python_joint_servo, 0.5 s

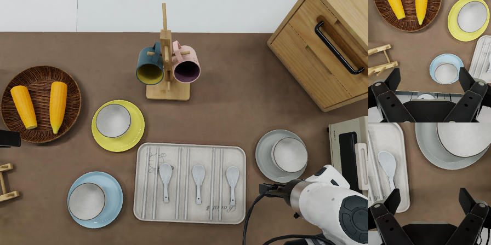R joints 5 -26 8 -148 0 124 18, 394 -285 150, 4 0 -100, -6 -100 0, 87. L joints 1 -7 -3 -99 -1 91 -3, 512 389 367, 0 0 -100, 5 -100 0, 88. Camera 473 10 904, 15 -2 -99, -1 -100 2
right.servo_j([0.088, -0.451, 0.138, -2.583, 0.008, 2.163, 0.317])
right.gripper.move(0.087)
left.servo_j([0.012, -0.126, -0.046, -1.725, -0.022, 1.592, -0.046])
left.gripper.move(0.088)

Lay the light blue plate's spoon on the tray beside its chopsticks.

right.servo_j([0.005, -0.380, 0.006, -2.351, -0.043, 1.964, 0.125])
